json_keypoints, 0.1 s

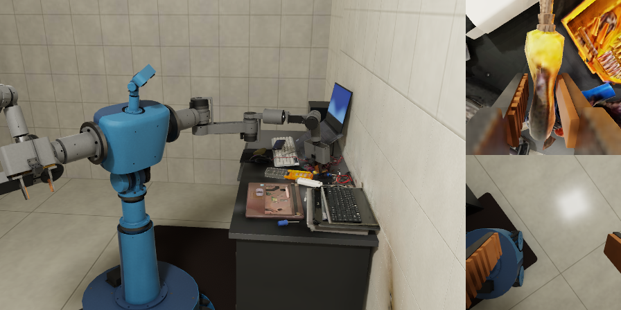R 263 -492 321, 38 -1 -93, -2 -100 0, 68. L 491 761 61, 5 17 -98, -96 28 0, 18. Base. Head 36 52. Camera 1410 -944 834, -62 71 -34, 75 66 0
{"right": {"points": [218.0, -490.3, 432.3, 263.9, -447.5, 321.0, 262.5, -535.5, 321.4]}, "left": {"points": [484.7, 741.5, 178.9, 472.9, 766.8, 60.7, 509.3, 756.0, 60.8]}, "base": [0.0, 0.0, 0.000], "head": [0.621, 0.900]}

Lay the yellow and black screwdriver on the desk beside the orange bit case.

{"right": {"points": [217.9, -490.4, 432.3, 263.8, -447.6, 320.9, 262.4, -535.6, 321.3]}, "left": {"points": [485.2, 741.0, 188.9, 476.6, 765.4, 70.6, 506.7, 756.5, 70.8]}, "head": [0.619, 0.899]}
